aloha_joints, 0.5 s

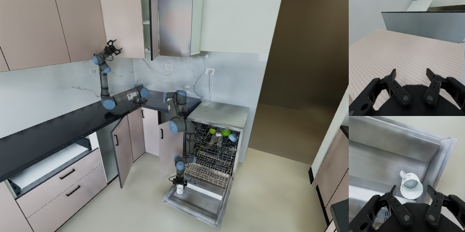R joints -230 -201 -64 -5 90 22, -489 -548 204, 0 0 -100, -30 95 0, 88. L joints -119 9 -103 -56 93 73, -237 306 1558, 79 -37 49, 29 -48 -83, 87. Camera -1641 -1111 1652, 79 43 -43, 48 -88 0
[-2.081, 0.152, -1.802, -0.971, 1.622, 1.279, 1.00, -4.006, -3.505, -1.119, -0.084, 1.572, 0.389, 1.00]

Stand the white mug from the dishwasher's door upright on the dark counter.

[-2.081, 0.152, -1.802, -0.971, 1.622, 1.279, 1.00, -4.006, -3.541, -1.071, -0.098, 1.572, 0.389, 1.00]
